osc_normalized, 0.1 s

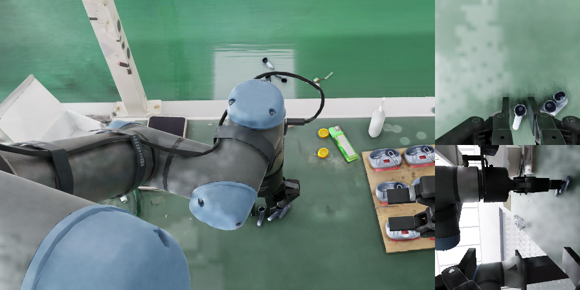R 347 -169 151, 2 98 -20, -1 -20 -98, 87. L 418 19 13, -1 0 -100, -2 -100 0, 21. Camera -1 2 879, 54 10 -84, 5 -100 -9

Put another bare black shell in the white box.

[0.000, 0.000, 0.000, 0.000, 0.000, 0.000, -1.00, -0.004, 0.002, -0.002, 0.000, 0.000, 0.000, 0.81]
